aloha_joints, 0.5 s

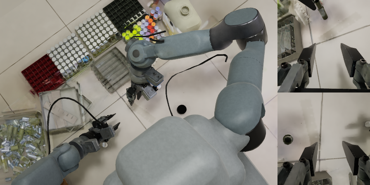R joints -18 47 -59 91 -48 46 -40, 264 -85 127, -28 34 -90, -12 91 39, 40. L joints 12 -42 90 -95 -10 -7 -1, 250 19 121, 9 -74 -66, -92 19 -34, 39. Camera 88 26 1659, 13 -9 -99, -60 -80 0
[0.205, -0.731, 1.573, -1.655, -0.180, -0.129, -0.012, 0.39, -0.318, 0.815, -1.022, 1.595, -0.844, 0.803, -0.693, 0.39]

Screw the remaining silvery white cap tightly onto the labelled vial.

[0.374, -0.931, 1.455, -1.360, -0.501, -0.373, 0.067, 0.40, 0.052, 0.761, -1.541, 1.791, -1.559, 0.814, -0.306, 0.40]
